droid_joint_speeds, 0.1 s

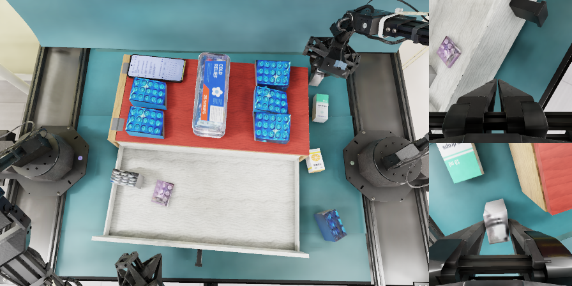R joints -68 11 29 10 56 -140, 290 -318 44, -14 9 -99, 40 92 2, 28. L joints -57 33 3 39 79 -93, -255 143 48, 60 -34 -73, -78 -45 -43, 0. Camera -163 5 806, 28 0 -96, 2 -100 1

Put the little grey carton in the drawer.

[0.00, -0.25, -0.13, -0.04, 0.39, 0.07, 0.90, 0.00, 0.00, 0.00, 0.00, 0.00, 0.00, 1.00]
